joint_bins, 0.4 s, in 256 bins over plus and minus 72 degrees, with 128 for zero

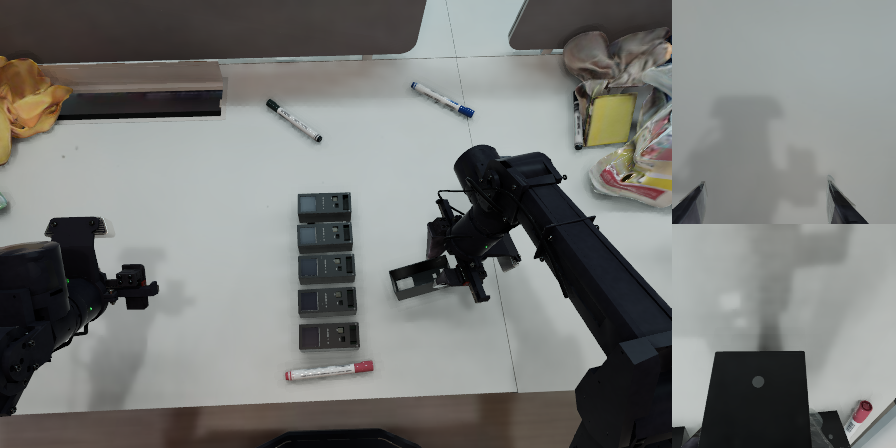R joints 12 118 97 -76 -20 92, 348 -173 72, -21 31 -93, -97 -16 17, 39. L joints 0 72 56 -37 0 1, 338 304 142, 57 -1 -82, 0 -100 1, 60. Camera 158 -3 756, 38 -2 -93, -3 -100 1

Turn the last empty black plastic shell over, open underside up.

121 127 108 151 112 120 0 128 128 128 128 128 128 177
